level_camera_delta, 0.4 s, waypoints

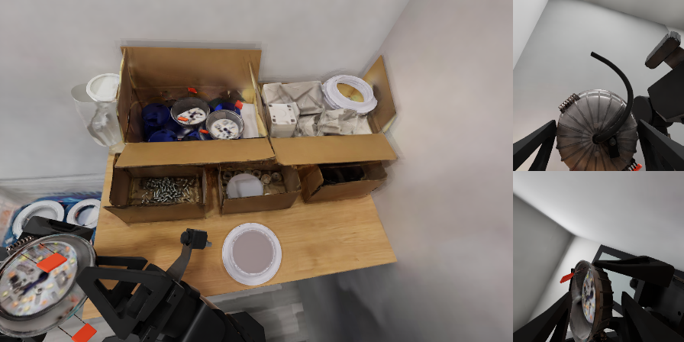R -146 301 31, -70 -63 33, -54 77 34, 49. L -181 278 20, 54 -83 -10, -12 3 -99, 82. Camera 503, 12 86 50, 99 -14 0

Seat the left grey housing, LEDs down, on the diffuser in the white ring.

R523519491499502488501 L498506502499499507459
